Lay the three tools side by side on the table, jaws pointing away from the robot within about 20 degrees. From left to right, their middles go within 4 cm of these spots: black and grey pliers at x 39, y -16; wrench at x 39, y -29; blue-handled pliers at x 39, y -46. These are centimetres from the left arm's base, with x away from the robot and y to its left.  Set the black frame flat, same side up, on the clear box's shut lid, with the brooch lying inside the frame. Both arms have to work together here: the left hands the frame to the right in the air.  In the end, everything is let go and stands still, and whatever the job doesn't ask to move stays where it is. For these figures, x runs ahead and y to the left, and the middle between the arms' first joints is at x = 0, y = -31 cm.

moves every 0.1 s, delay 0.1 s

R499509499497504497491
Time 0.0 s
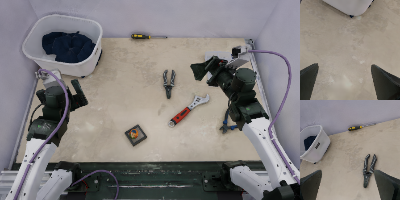C561 R546665378464515592583550524087 L420686358479547586595489529088

R499518498494508493491
R498538495487517486494
R498554493480524481500
R502569492472534478487
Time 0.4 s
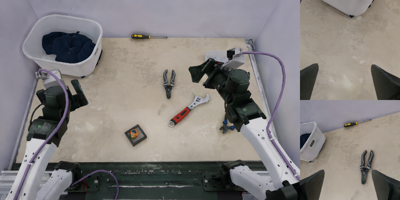C561 R542672376472525593588545514080 L420686358479547586595489529088

R510576491466541477487
R517569491464547481491
R519561489465550485500
R520557485467550490492
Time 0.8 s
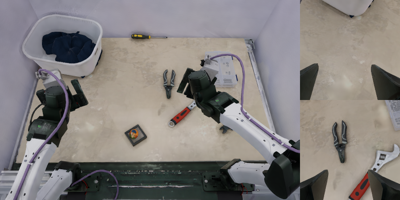C561 R539697375510562578593522471067 L420686358479547586595489529088

R518555480468549493492
R516549478474541496494
R514542479480533498500
R513529482489522498500
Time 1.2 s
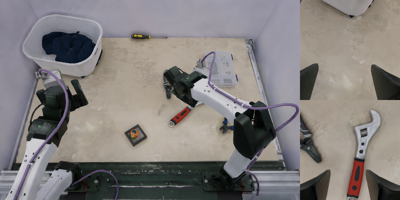C561 R541716372538580546575502434060 L420686358479547586595489529088

R509518488495514499500
R506506494499508500500
R506502496500505499500
R507502496499504498500
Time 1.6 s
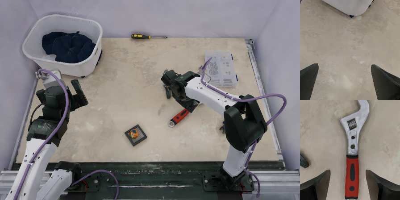C561 R541720370541582540569501427060 L420686358479547586595489529088

R507501496499503498500
R507501496499503498500
R507501496498502497500
R507501496498502497500
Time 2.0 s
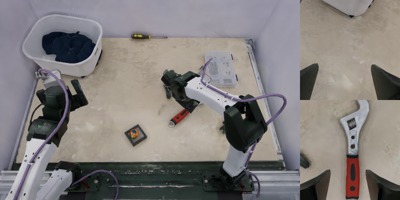C561 R541720370541582540568501427060 L420686358479547586595489529088

R505501497499501498500
R505501497
R503500499
R503500499
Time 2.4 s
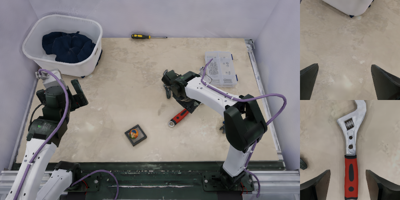C561 R542721369542582538567500426060 L420686358479547586595489529088

R501498501
R501499501
hold
hold
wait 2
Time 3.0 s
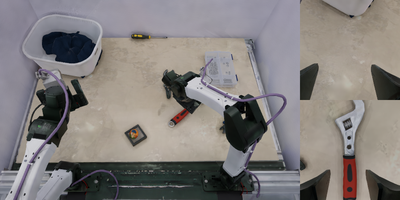C561 R542721369543582538567499426060 L420686358479547586595489529088

R500507500
R500515499500501500500
R500524498
R498528501
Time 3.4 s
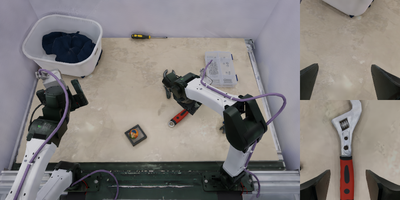C561 R544725367545582536567496426060 L420686358479547586595489529088

R496529503
R495527506503501502500
R494523507503500502500
R494520507503500502500
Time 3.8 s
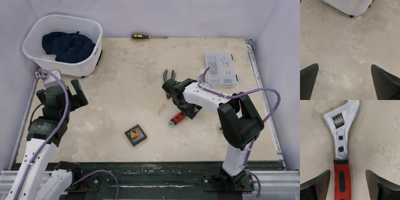C561 R544732367545582535566495425060 L420686358479547586595489529088

R494513506503500502500
R495507505503500502500
R495503505502500502500
R496502504
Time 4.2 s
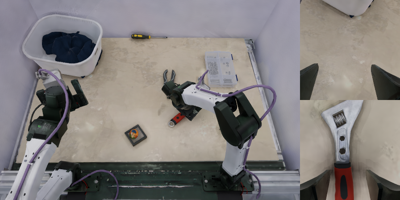C561 R544735367545582536566497425060 L420686358479547586595489529088

R496502503
R496502503
R497502502
R497501502
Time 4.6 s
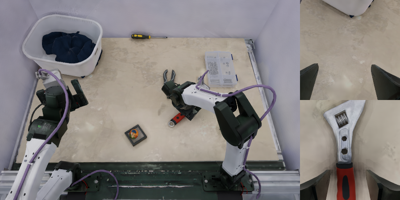C561 R543736368544582537566498425060 L420686358479547586595489529088

R498501501
hold
hold
hold
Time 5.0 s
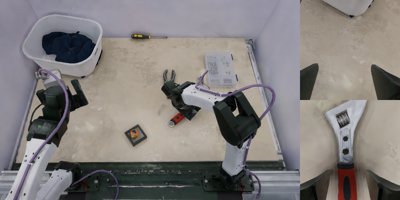C561 R543736368544582537566498425060 L420686358479547586595489529088

hold
R499499500500500500460
R499499500500500500460
R499499500500500500460
R500499500500500500470
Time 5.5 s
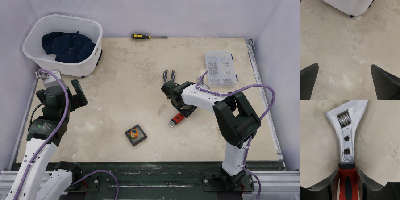C561 R543736368544582537566499425030 L420686358479547586595489529088

R500499500500500500470
R500499500500500500470
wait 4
R499490499
R499480498
R499460495
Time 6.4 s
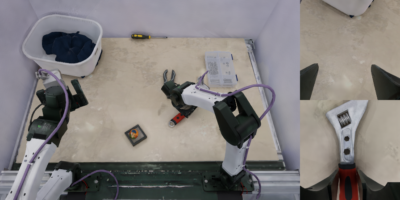C561 R544735368545582536566497425030 L420686358479547586595489529088

R496440494
R480429500503492502490
R466425503503484502490
R445444512502470502490
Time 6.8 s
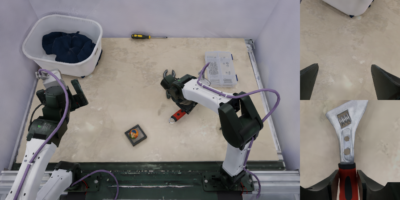C561 R539721369543582538568499427030 L420686358479547586595489529088

R432464518500461500490
R425484523499454498490
R419498528498451497490
R415504533500450499490
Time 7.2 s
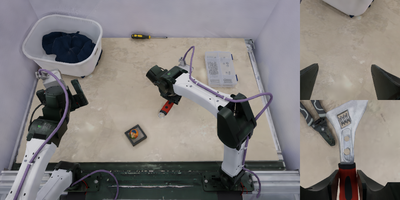C561 R517716376525583550592495461030 L420686358479547586595489529088

R411503536502449502490
R425512532504457504490
R439522526505466505490
R459530517505477505490
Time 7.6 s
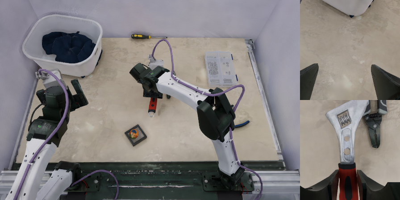C561 R501723382508585553600494493030 L420686358479547586595489529088

R472533512505485505490
R479527508505490505490
R481518507505493506490
R480504508506495507490
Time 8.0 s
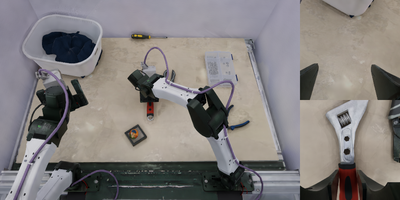C561 R499736383505585552600493502030 L420687358479547586595489529088

R481496508506495507490
R484496505505496505490
R486496503504496504490
R487496503504496504490
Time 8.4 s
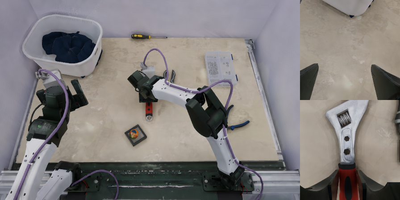C561 R497736385503584554600495502030 L420687358479547586595489529088

R487496502504496504490
R488496502503496504490
R491496501502497503490
R493496500501498503490
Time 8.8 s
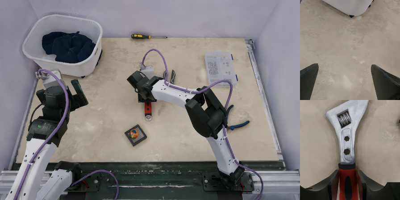C561 R495736385500583556600497505030 L420687358479547586595489529088

R495496500
R497497499
R499497499
R500497499
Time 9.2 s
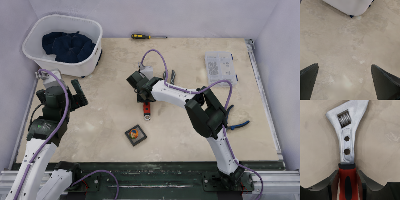C561 R494736386498582557600498506030 L420687358479547586595489529088

R500497499
R500497499
R501497499
R501497499
R501497499
R501497499
R501497499
R501497500
R501497500
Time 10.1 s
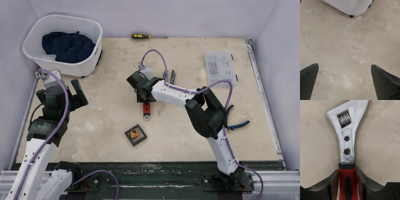C561 R494736385497583556600499507030 L420687358479547586595489529088

R501497500
R501497501501501499537 L491498497499501501500
R501497501501501499537 L482496493499502502500
R501497501501501500535 L464492485497505504500
R502500502 L452487479496509506500
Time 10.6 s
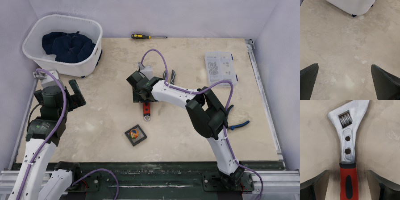C561 R493734385496582557600500507066 L414687357476549584594491532088

R503495500 L453483477496512507500
R503487499 L464479481497517508500
R503466496 L484480490499521507500
R501444495 L494484495500520505500
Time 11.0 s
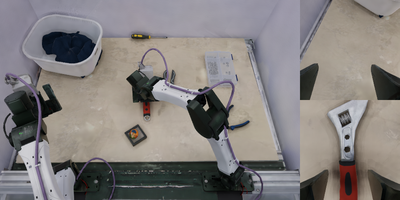C561 R494732384497583556600499507066 L396683348473551581594497534088

R514438508506502500512 L503490500500517503500
R529443521510503500512 L507491501501513502500
R550471538513504498508 L509489503502510502500
R564495554516505496500 L506487502503506502500
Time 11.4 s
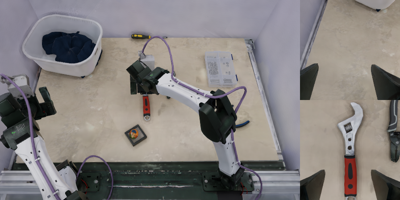C561 R496711387493577563600504506078 L396684348482553583597498523088

R571512563517506495510 L504487502503504502500
R564514567520505496510 L503487502503503502500
R545511560520502498507 L502489502502503502500
R533508553520500499500 L501494501
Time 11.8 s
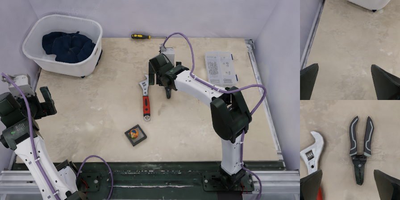C561 R519717402503570572600498497087 L396681349483551584598499520088

R517508538515499500500
R507512525511498500500
R502512516507499500500
R502514511504499499500
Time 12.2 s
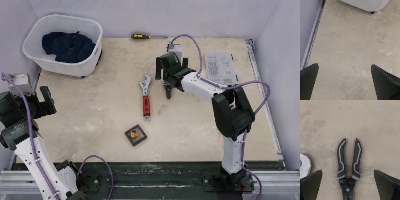C561 R522717410501560580600500498087 L397681349484551585598499519088

R503514508
R504515507
R505516505
R506517504
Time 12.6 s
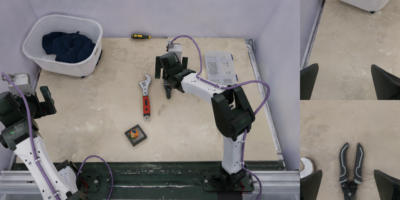C561 R522716411500558581600501499087 L397681349484551585598499519088

R505517503498500497500
R504515502
R503509502
R503501502
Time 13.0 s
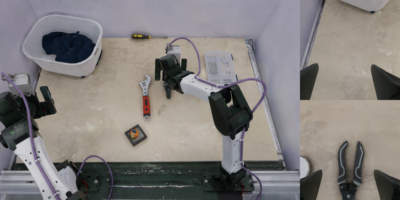C561 R522721411501560580600498499087 L397681349484551585598499519088

R502497502
R500497501
R500497501
R499497501
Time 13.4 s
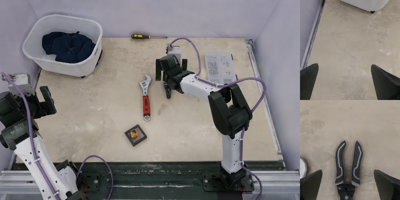C561 R523721411502560580600498499087 L397681349484551585598499519088

R499497500
R499497500
R499497501
R499497501
R499497501
R499504500501501501500
R499511500501502501500
R499520500
R499529499
R500537497
R500538496
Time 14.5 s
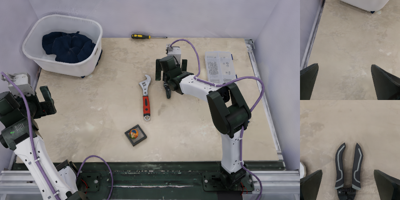C561 R523725412503559581600498498087 L397681349484551585598499519088

R500530497
R499524498
R499516499
R499513498
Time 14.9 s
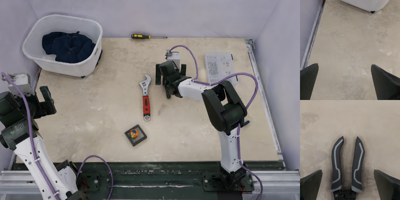C561 R523731412503559581600498498087 L397681349484551585598499519088

R500511497
R500511496
R501512495
R501512495
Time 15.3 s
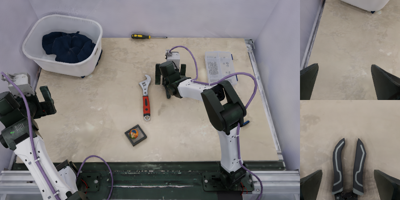C561 R523731413503558582600499498087 L397681349484551585598499519088

R501511495
R500507497
R500503498
R499499500
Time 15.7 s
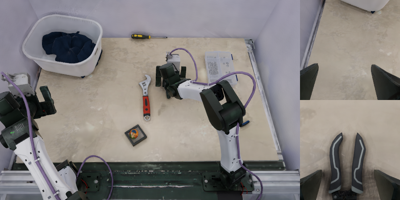C561 R523734411503559580600499497087 L397681349484551585598499519088

hold
hold
hold
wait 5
R499499500500501500460
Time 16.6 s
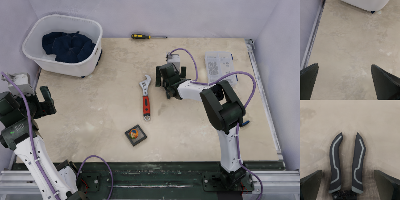C561 R523735411503559580600499497087 L397681349484551585598499519088

R499499500500501500460
R499499500500501500460
R499499500500500500460
R499499500500500500460
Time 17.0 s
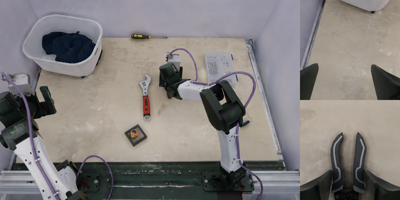C561 R523734411504559581600499496053 L397681349484551585598499519088

R499499500500500500460
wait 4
R499489500
R499479500
R499458500
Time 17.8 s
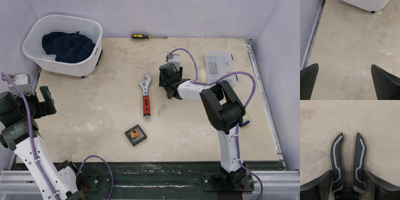C561 R523734411505560580600498496053 L397681349484551585598499519088

R499438500
R486426491502490501490
R471419482504480503490
R453436467504465504490
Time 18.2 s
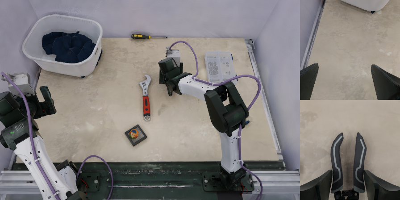C561 R522722409503562579600497499053 L397681349484551585598499519088

R439458455503454503490
R433478448502447502490
R432491444501444501490
R430490446502443502490
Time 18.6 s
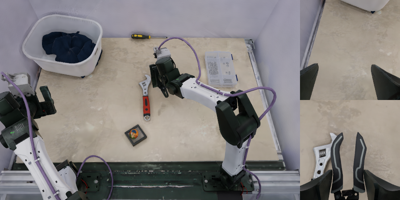C561 R503716393466565568589498545053 L397681349484551585598499519088

R428482447504442505490
R427477446506441507490
R427477444506441508490
R427478443505440508490
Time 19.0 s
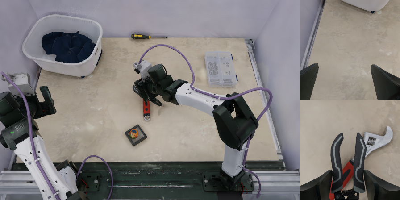C561 R487717379440566546561500579053 L397681349484551585598499519088

R426481443504440508490
R428488442503440507490
R433497437501440506490
R437500434499440505490
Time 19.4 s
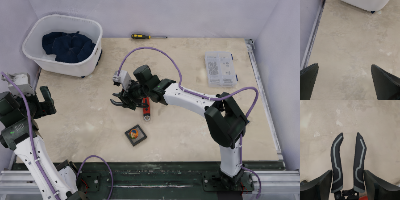C561 R466714365423563511514500599053 L397681349484551585598499519088

R439499432498440505490
R449507439498447506490
R461517443496454507490
R482530456494467506490
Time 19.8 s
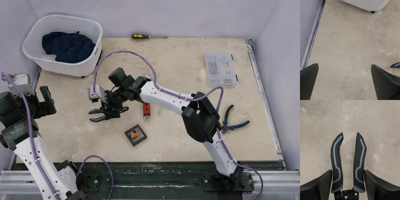C561 R445720349427562472463499593053 L397681349484551585598499519088

R494535471493479507490
R500529483495487506490
R500521489497491507490
R498514494498492507490
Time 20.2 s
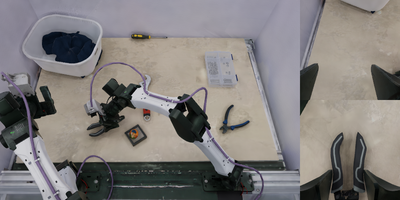C561 R446731345431563464455502589053 L397681349484551585598499519088

R498512494498493506490
R499507494498494505490
R499502494497494505490
R500500493497495505490
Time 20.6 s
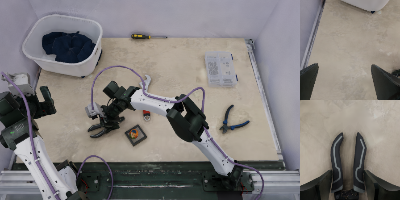C561 R445734345432563464454500589053 L397681349484551585598499519088

R500500493496495505490
R500500493496495505490
R500500493496495504490
R500499493496495504490
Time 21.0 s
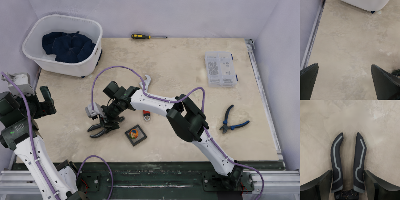C561 R445734345431563463453500588053 L397681349484551585598499519088

R501499494496496503490
R501498495497497503490
R500498497498498502490
R499497499
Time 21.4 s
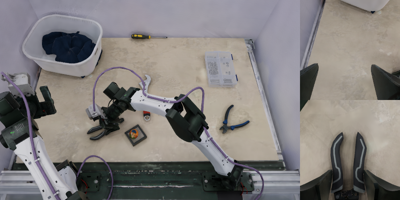C561 R445734343431560459449501586053 L397681349484551585598499519088

R500497501
R500498501
R500498502
R500498502
